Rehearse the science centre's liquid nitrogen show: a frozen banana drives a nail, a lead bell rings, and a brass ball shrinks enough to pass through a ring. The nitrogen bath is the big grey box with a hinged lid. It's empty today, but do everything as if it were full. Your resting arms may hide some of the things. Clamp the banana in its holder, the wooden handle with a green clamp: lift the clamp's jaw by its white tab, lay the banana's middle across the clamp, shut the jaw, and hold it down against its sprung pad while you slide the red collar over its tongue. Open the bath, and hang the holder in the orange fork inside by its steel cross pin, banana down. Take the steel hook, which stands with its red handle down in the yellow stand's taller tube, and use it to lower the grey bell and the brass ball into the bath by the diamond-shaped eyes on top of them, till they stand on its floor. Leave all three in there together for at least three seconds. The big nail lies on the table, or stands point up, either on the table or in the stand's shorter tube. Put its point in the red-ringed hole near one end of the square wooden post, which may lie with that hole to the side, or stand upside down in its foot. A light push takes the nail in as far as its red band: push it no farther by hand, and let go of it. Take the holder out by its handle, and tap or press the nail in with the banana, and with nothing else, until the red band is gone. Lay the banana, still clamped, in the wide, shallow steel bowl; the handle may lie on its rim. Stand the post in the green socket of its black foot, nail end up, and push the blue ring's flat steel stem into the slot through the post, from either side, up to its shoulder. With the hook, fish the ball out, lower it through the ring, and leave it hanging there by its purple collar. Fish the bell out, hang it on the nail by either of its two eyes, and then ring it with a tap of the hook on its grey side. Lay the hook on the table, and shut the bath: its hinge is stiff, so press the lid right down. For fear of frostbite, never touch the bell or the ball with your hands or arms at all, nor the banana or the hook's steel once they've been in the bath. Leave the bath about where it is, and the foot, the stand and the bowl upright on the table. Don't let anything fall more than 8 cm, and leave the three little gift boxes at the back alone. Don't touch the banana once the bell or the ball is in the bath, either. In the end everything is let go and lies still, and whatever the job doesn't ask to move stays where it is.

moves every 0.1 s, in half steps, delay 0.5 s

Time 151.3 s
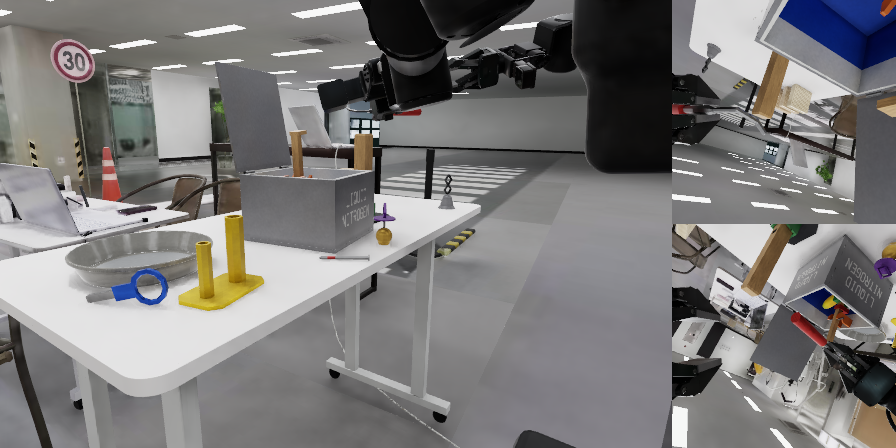C513 R565471512402518491490418444036e701436522 L528490482496521598460410517009e529478343

L521502528508494481492
L511502509502500494492
hold
hold
hold
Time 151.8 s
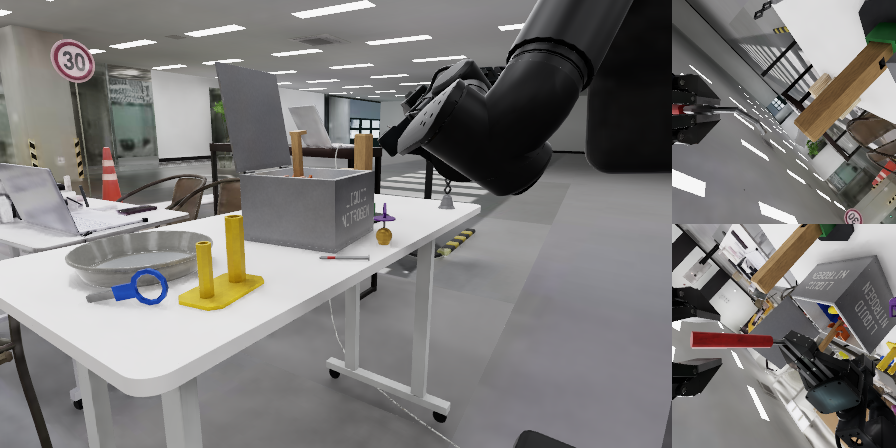C513 R566476513402511485502427432036e700436522 L546490501492503600427432496009e542505362

hold
R486506499
R468512497
R457512493497500500500
R452510492
